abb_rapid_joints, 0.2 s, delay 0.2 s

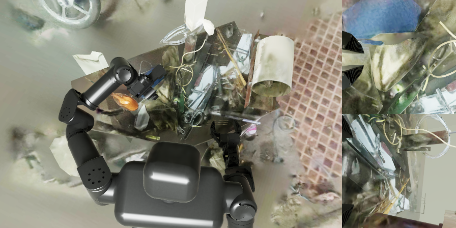R joints 45 -10 -6 -147 -10 25 4, 363 -235 103, 95 13 -30, 13 -99 0, 94. L joints -71 37 -61 -91 112 88 42, 469 122 95, 20 -20 -96, -71 -71 0, 20. Camera 5 3 1254, 30 2 -95, 8 -100 1
T_ROB_R: MoveAbsJ [44.9,-9.9,-5.6,-146.7,-10.1,25.0,3.9], vmax, fine, tool0;
T_ROB_R: g_MoveTo 94.3;
T_ROB_L: MoveAbsJ [-71.1,37.2,-60.5,-90.9,112.1,88.2,42.3], vmax, fine, tool0;
T_ROB_L: g_MoveTo 19.5;

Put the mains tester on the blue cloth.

T_ROB_R: g_MoveTo 94.4;
T_ROB_L: MoveAbsJ [-91.0,27.7,-90.0,-76.7,87.6,82.3,3.4], vmax, fine, tool0;
T_ROB_L: g_MoveTo 19.3;
